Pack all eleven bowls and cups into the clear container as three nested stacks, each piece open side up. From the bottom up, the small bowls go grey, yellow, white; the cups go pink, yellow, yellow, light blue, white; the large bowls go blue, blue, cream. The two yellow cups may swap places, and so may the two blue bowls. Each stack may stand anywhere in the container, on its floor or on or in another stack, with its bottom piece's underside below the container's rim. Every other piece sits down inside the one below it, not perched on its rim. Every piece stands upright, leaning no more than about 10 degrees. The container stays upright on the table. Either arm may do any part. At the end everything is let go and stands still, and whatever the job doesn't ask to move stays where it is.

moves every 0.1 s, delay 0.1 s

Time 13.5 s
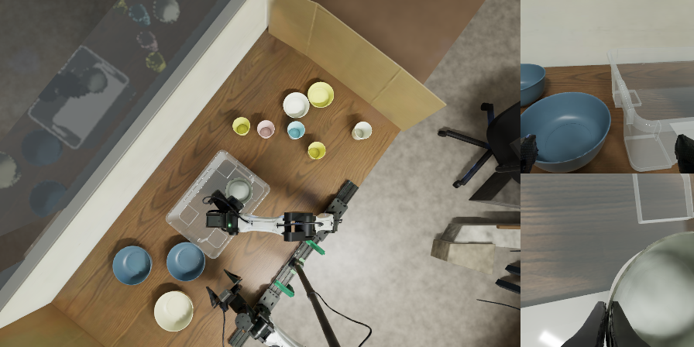C586 R466842248485589543573480565004 L454816169429512569570499572093

R506518500
R506518500
R507517500
R506514500
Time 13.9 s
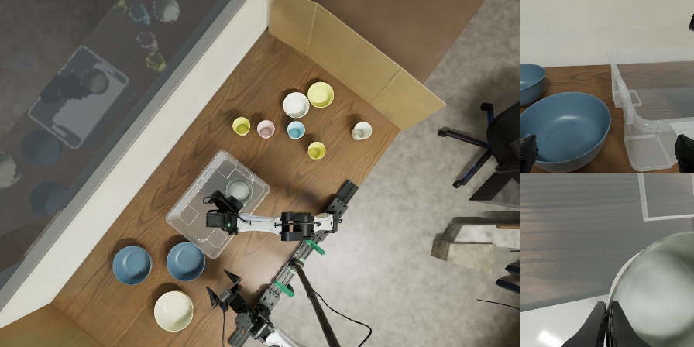C586 R465844248486589543573480565004 L454816169429512569570499572093

R505511500
R502510500
R499507500
R499505500
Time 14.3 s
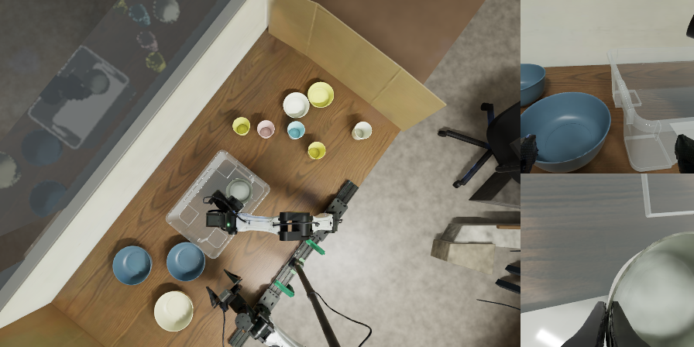C586 R466847248488589543572478565004 L454816169429512569570499572093

R498502500
hold
hold
R499500500500500501517
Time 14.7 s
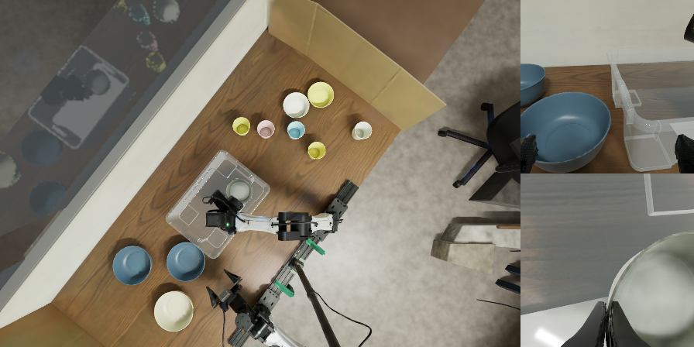C586 R466847248488589544572478565004 L454816169429512569570499572093

R499500500500500501516
R500500500499500500512
hold
hold
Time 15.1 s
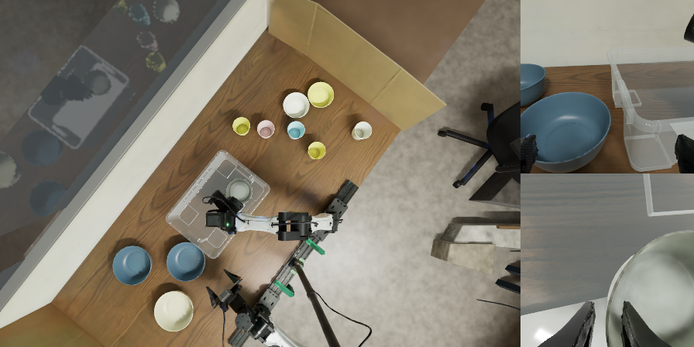C586 R466847248488589544572478565020 L454816169429512569570499572093

hold
R493487500
R487473500
R488455501
R494445503
R507442511499498502500
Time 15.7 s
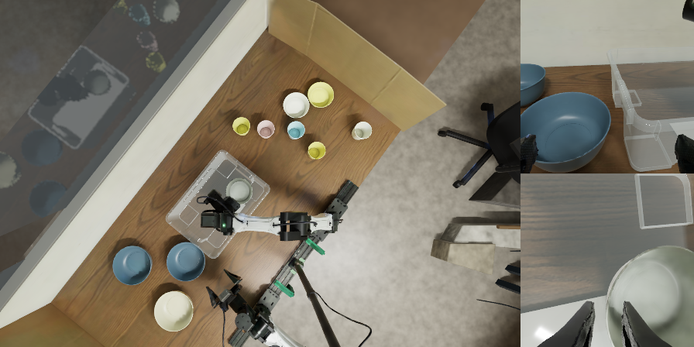C586 R463835248490589544572476565020 L454816169429512569570499572093

R514438518499496503500
R523444527499495503500
R525449531500495505500
R526462528500494503500
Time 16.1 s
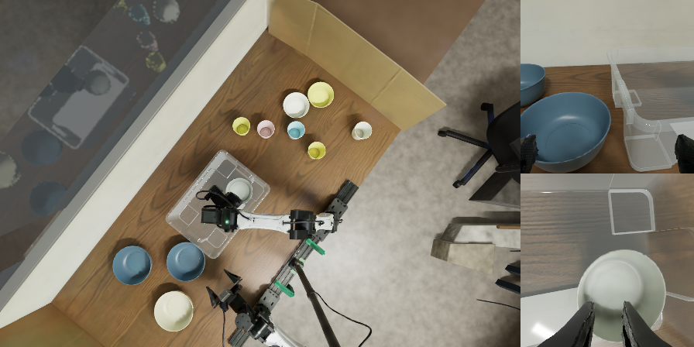C586 R467820256487589544572478566020 L454816169429512569570499572093

R534480525499493500500
R538493524498493498500
R542497524498493498500
R530495516498493499500
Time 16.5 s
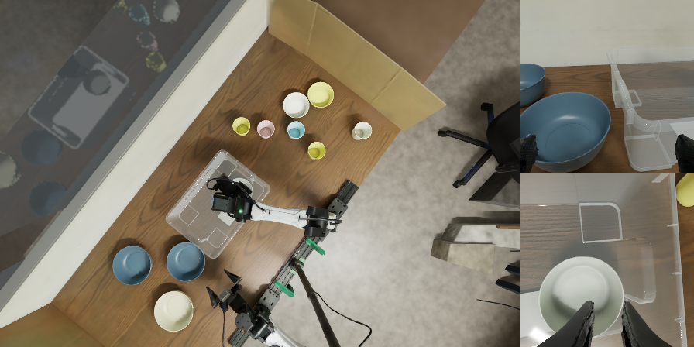C586 R477816265485589543570479568020 L454816169429512569570499572093

R529495516499493499500
R530499519499492499500
R533501522498493499500
R534500525498492499500
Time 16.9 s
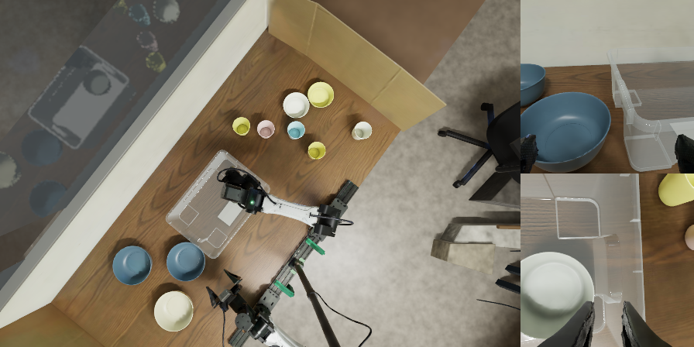C586 R485816272484589543568478570020 L454816169429512569570499572093

R534501524498491499500
R531502520498491499500
R531502520498491499500
R531502521498490500500
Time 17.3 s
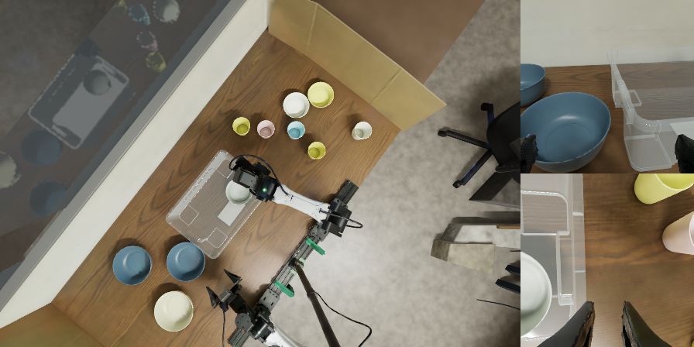C586 R494817282482589542565479573020 L454816169429512569570499572093

R530502519498491500500
R530502519499490500505
R530503520499490500505
R528503517498490500500
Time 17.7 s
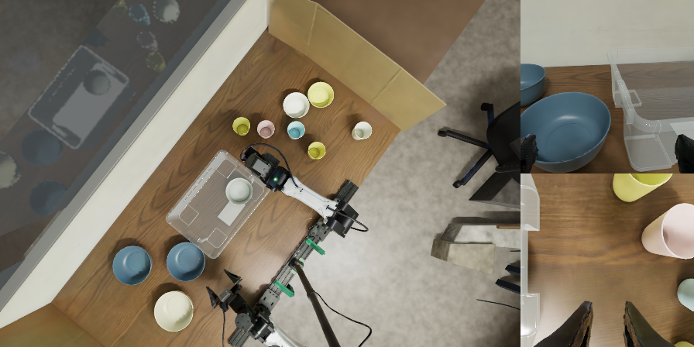C586 R503818292480589541562479575024 L454816169429512569570499572093

R529503518498490500500
R528503519498489500500
R526503516499490501500
R526503517499490501500
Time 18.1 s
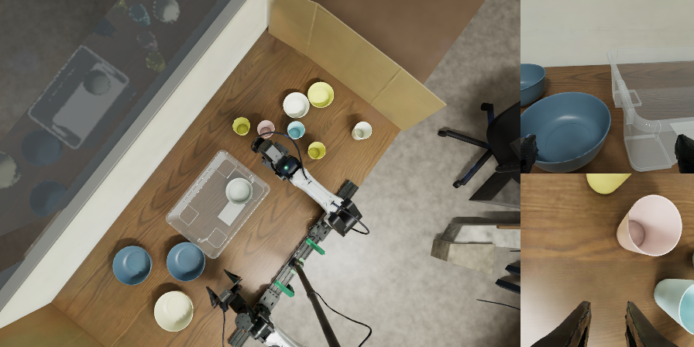C586 R512819302480589540559478577024 L454816169429512569570499572093

R527504517498489501500
R525503516499490501500
R524505517499489501500
R523507519498489501500
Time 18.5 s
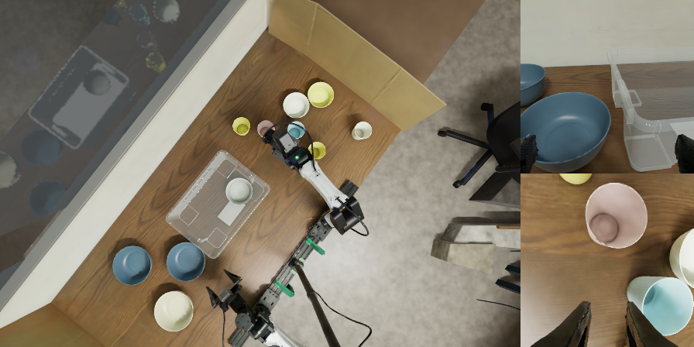C586 R521819310478589540556478580024 L454816169429512569570499572093

R522508518498490501500
R521508521498490502500
R519502525499489503505
R517499525500490503500
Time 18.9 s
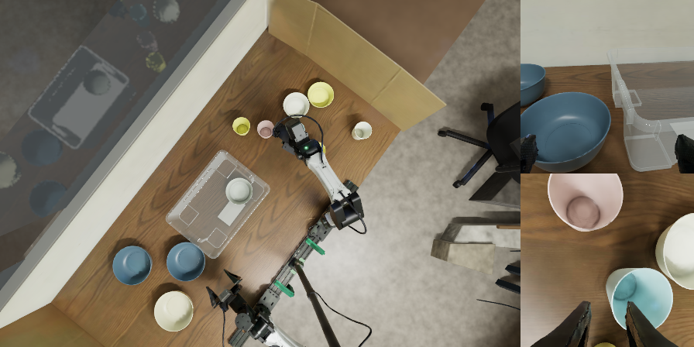C586 R531822318478590536552480583027 L454816169429512569570499572093

R518500525500489503500
R520501524500489503500
R519502522500490503500
R520502522500490503500
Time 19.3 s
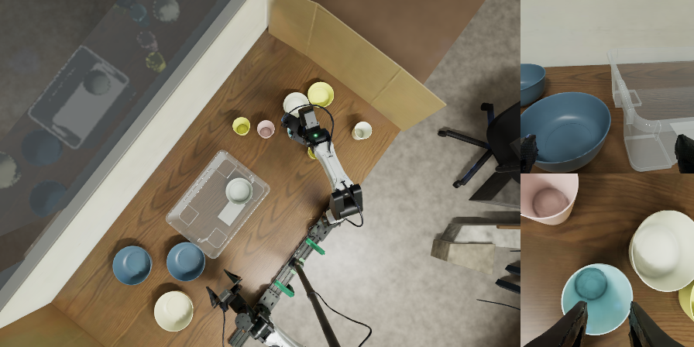C586 R539823328476590536549479585029 L454816169429512569570499572093

R520502524499489503500
R519502523500490503500
R520504524500491503500
R520505524500490503500
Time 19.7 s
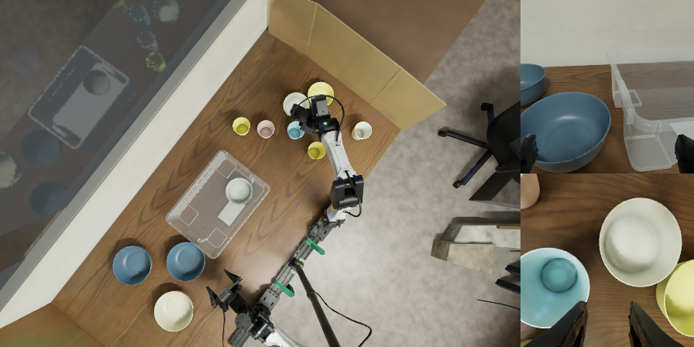C586 R547825336474591534544480587029 L454816169429512569570499572093

R518504522500491503500
R520508522500491503500
R517509521500491503500
R516510520501492504500
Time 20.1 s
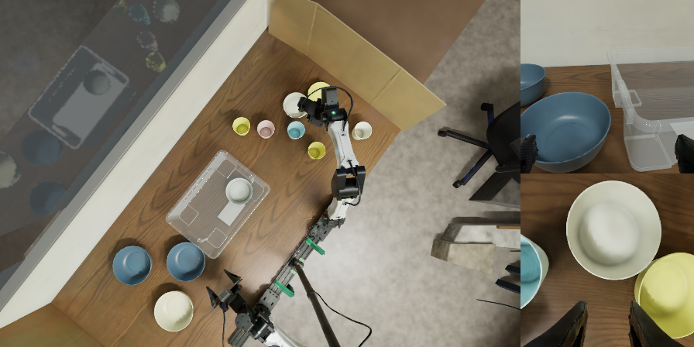C586 R555828345473591532540480590029 L454816169429512569570499572093

R510508512500493504500
R505509507500494504500
R502510505500494504500
R502512504500495504500
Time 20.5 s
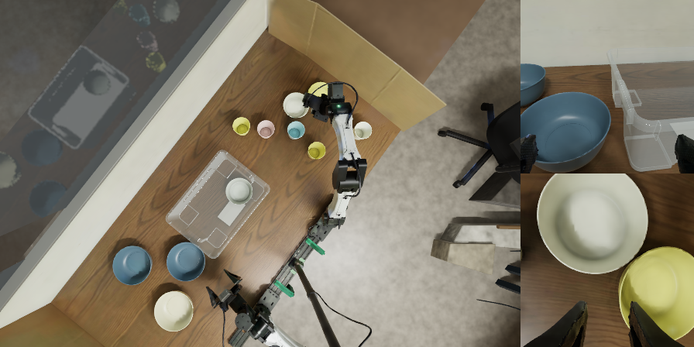C586 R558832349472591530537481591029 L454816169429512569570499572093

R503511504501496504500
R502508504501497503500
R501508502500497503500
R501510501499497504500
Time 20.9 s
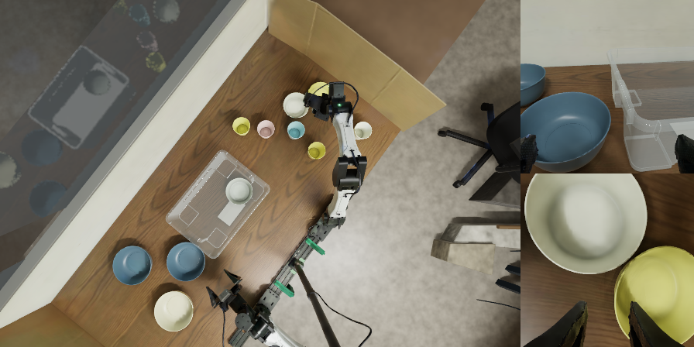C586 R559834350471591531536480591029 L454816169429512569570499572093

R502511502500497504500
R503508503500497504500
R501505500500497504500
R500504499500497504500
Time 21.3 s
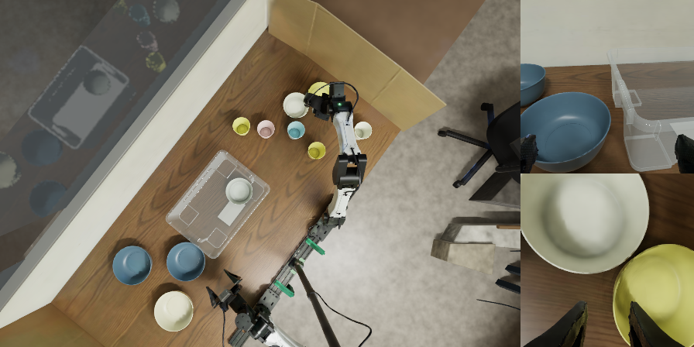C586 R560837351471591530535481592029 L454816169429512569570499572093

R499501499500498504500
R499501499500498503500
R499501498500498503500
R499501499500498503500
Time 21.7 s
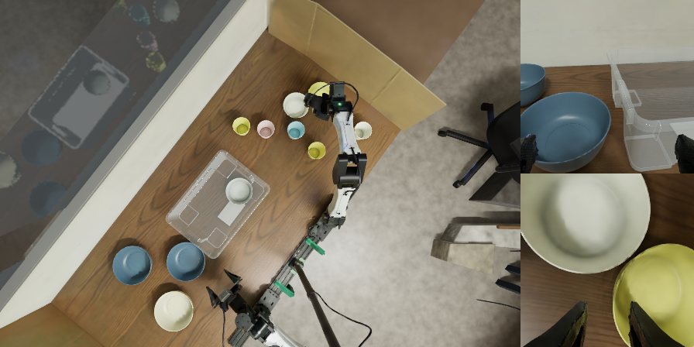C586 R560837351470590531535480592029 L454816169429512569570499572093

R499501498500498503500
R499502498
R499502498
R499503498
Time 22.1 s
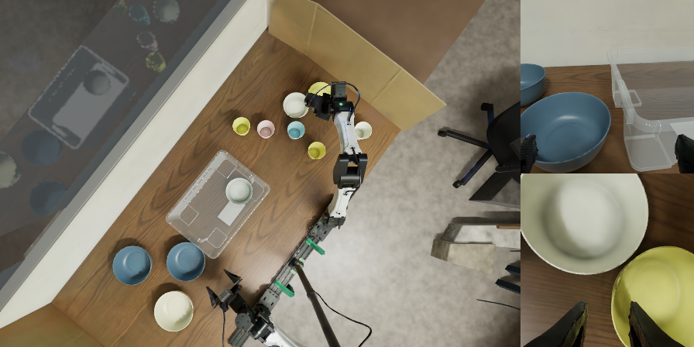C586 R560837352468589531534480592029 L454816169429512569570499572093

R500503498
R500503498
R500503498
R500503498
R500503498
R500503498
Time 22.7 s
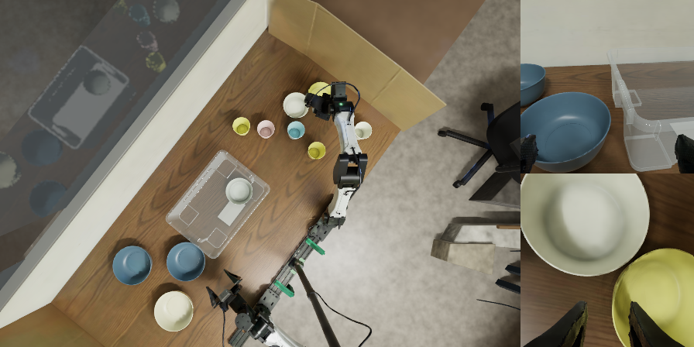C586 R560837351467589531533481592029 L454816169429512569570499572093

R500502499
hold
hold
hold
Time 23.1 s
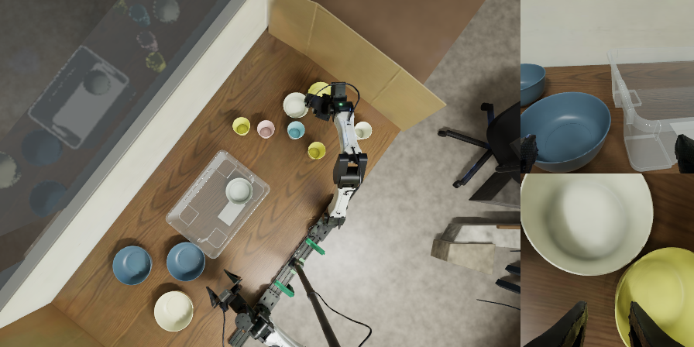C586 R560838351467590530533481592029 L454816169429512569570499572093

hold
R506507502
R512515505
R512514504
R508517501
R503515501
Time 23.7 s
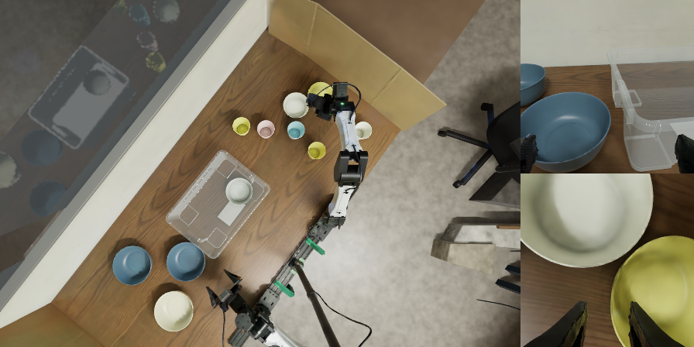C586 R563842352468590530534481592029 L454816169429512569570499572093

R501515500
R501514499
R501512499
R501509501
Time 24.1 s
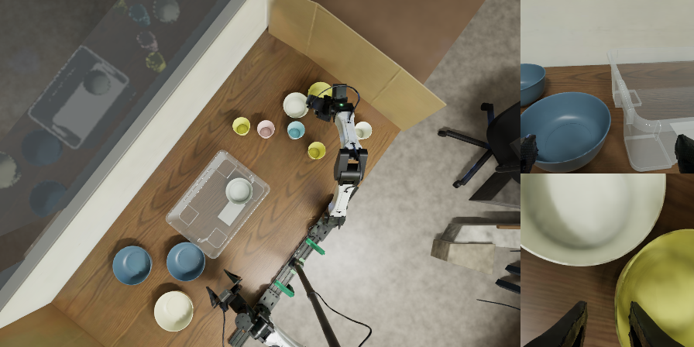C586 R563847352468590530534481592029 L454816169429512569570499572093

R501508501
R501506501
R501503502
R501501503
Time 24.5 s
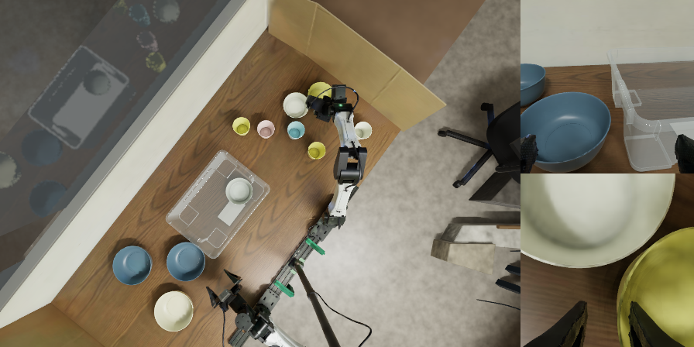C586 R563850353468590530534482592029 L454816169429512569570499572093

R501499506500500501494
R501497508501500501494
R501494509
R501491509
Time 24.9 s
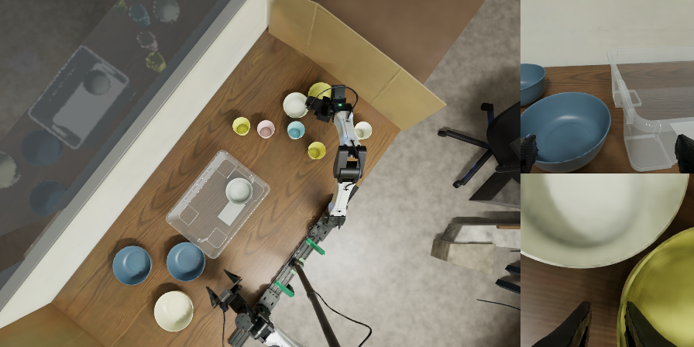C586 R563852352468590528534483593024 L454816169429512569570499572093

R500490508
R500490508
R500490508
R501492506
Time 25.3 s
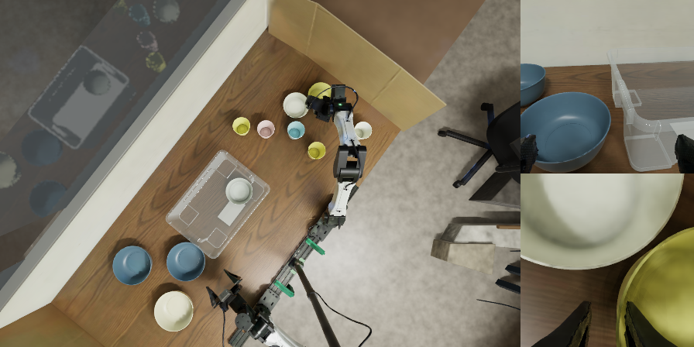C586 R563851354468590529534482592024 L454816169429512569570499572093

R501495503
R500497501
R499498501
R499498501
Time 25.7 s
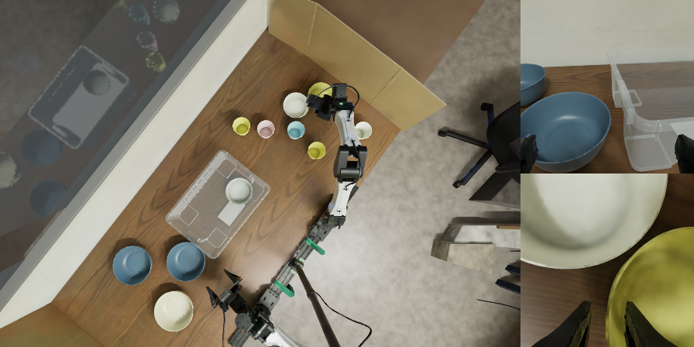C586 R564850354467590530534482592024 L454816169429512569570499572093

hold
hold
hold
R499500500500500500477 L493501502498499499500
R499500500500500500477 L486501504496499497500
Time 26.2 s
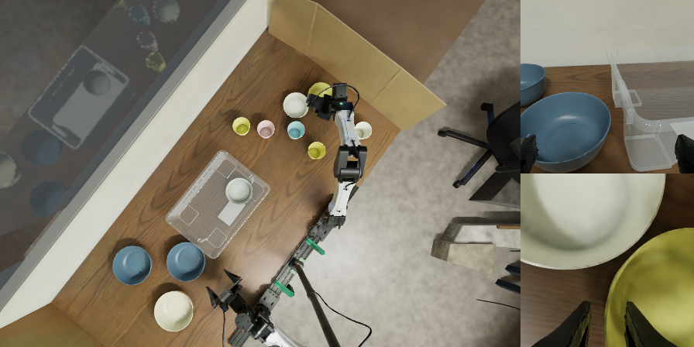C586 R564850354467590530534482592007 L454815170429511570570499572093

R500500500500500500494 L480506506493498494500
L478503507493499495500
R500487506 L477494509494500497500
R500474512 L476493510494500498500
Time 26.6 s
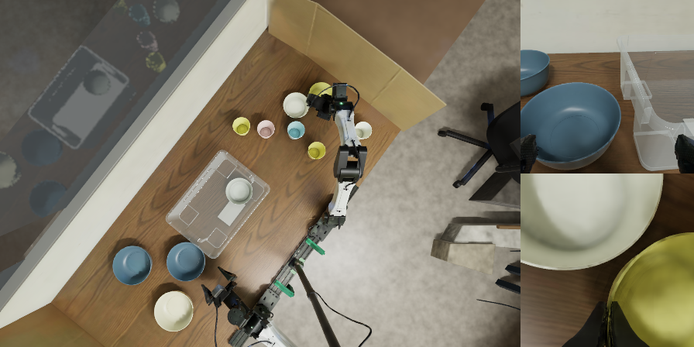C586 R564848355467590528534484593004 L446820171428525565566499575093

R497462512 L478492510494500499494
R495456507503501499497 L480491509495500499494
R492456499 L481489508496500500500
R488452494503502499497 L480488508497500501493
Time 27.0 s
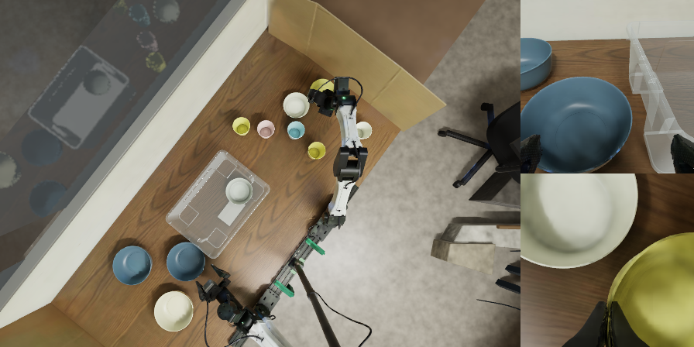C586 R564840355467591525534486593003 L441822173429533562566500575088

R484446491506503499497 L480489508497500501493
R480440487507503499497 L480490507496500501500
R478443480506504499497 L478490508496500501493
R477455473503505499497 L476488508496500501493
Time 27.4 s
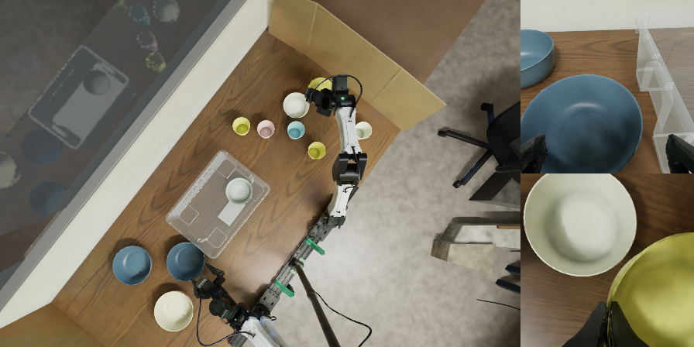C586 R558826352467590529534482592003 L436823175429539559565502576078

R480470472501506499497 L479489507496500501500
R480479468500506499497 L479490507496499500493
R480481466500506499497 L478493507496499500493
R482480470501506499497 L479493506496499500500
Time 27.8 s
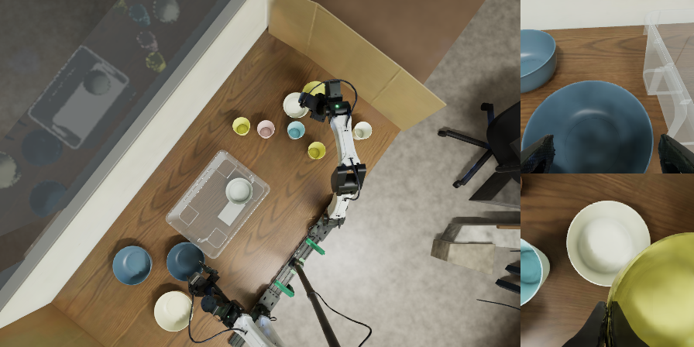C586 R550820343467590528536484592003 L430823177431544557565503576068

R479479470503506499497 L478494505495498500493
R478481468503507499497 L476493505495498500493
R481485470502507498497 L477493504495498500500
R481487470502507499497 L477494504495498500492
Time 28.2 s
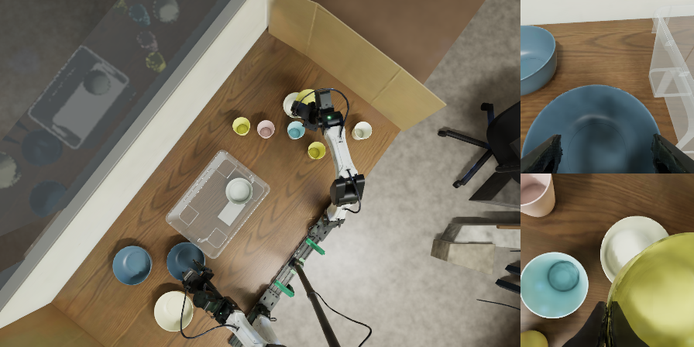C586 R541816332468590530538483591003 L424824179432550554564505577059

R481489469502508499497 L475494504495498500492
R484491471502507499497 L477494504495498500500
R481490471502507499497 L476495503495497500493
R480491470503508499497 L475495504494497499493
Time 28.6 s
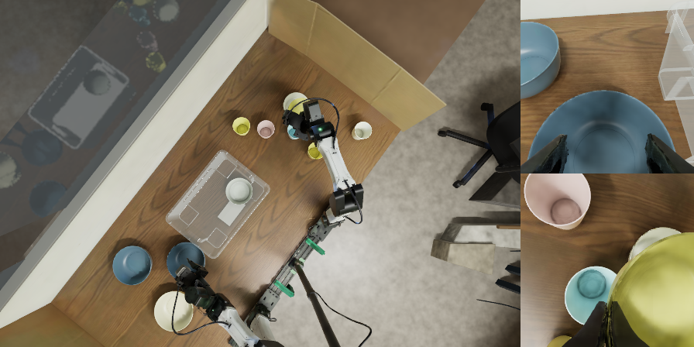C586 R534815324469590530540484590003 L420824181433555551563506577050

R484492473502508499497 L476495504495498500500
R483491472502508499497 L475494504495498500493
R482492471503509499497 L474495504494497500493
R487494476503508499497 L477495503495498500500
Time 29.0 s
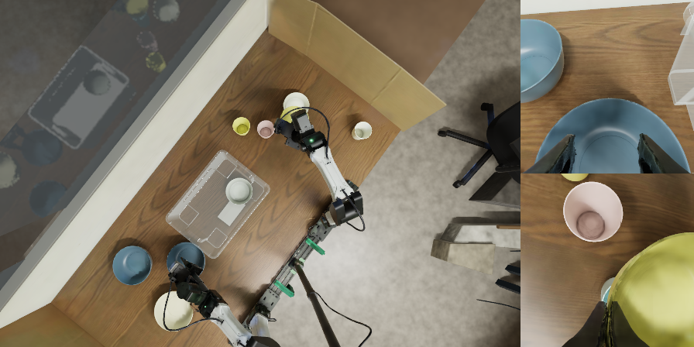C586 R526814315471591531542483589003 L414825183435560546562508578041

R484493474503508499497 L476495503495497500493
R482492473503509499497 L474496503494498499493
R487493477503509499497 L476496503495498500500
R485493475503509500497 L475496503495498500495
